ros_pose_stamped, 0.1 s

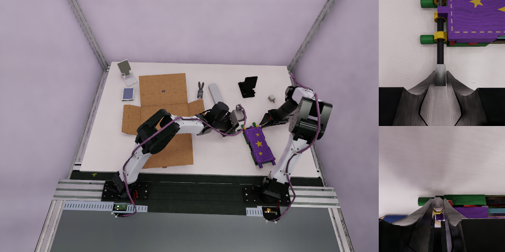R 344 -339 21, -10 33 -94, -96 -29 0, 15. L 306 -186 30, 19 -84 -51, -97 -23 2, 15. Camera -187 29 930, 49 1 -87, 3 -100 0
right_pose: {position: {x: 0.3440, y: -0.3393, z: 0.0208}, orientation: {x: -0.791, y: 0.586, z: 0.142, w: 0.103}}
right_gripper: {position: 0.0145}
left_pose: {position: {x: 0.3063, y: -0.1856, z: 0.0305}, orientation: {x: 0.685, y: -0.536, z: 0.382, w: 0.313}}
left_gripper: {position: 0.0147}

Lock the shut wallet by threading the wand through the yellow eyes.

right_pose: {position: {x: 0.3456, y: -0.3432, z: 0.0263}, orientation: {x: -0.791, y: 0.589, z: 0.132, w: 0.104}}
right_gripper: {position: 0.0000}
left_pose: {position: {x: 0.3075, y: -0.1863, z: 0.0357}, orientation: {x: 0.678, y: -0.537, z: 0.390, w: 0.316}}
left_gripper: {position: 0.0000}
